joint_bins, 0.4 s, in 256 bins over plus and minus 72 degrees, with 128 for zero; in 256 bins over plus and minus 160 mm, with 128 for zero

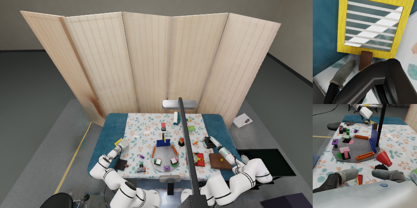R joints 21 -63 10 -75 -100 56 64, 396 -329 186, 8 90 -42, 100 -6 6, 25, tips 2 95 115, -11 121 143, -15 84 77, -31 79 71, -50 84 67. L joints -38 -85 5 -42 99 45 3, 464 396 11, -6 -7 -100, 82 -57 -1, 32, tips 26 94 122, 49 121 140, 39 79 81, 55 75 68, 71 79 61. Camera -112 74 1216, 70 -1 -72, -2 -100 -1

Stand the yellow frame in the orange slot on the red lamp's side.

128 128 128 128 128 128 128 77 128 128 128 128 128 128 128 128 128 128 128 128 128 128 128 128 130 126 123 125 125 134 0 126 130 124 128 122 126 128 128 128 128 128 128 128 128 128
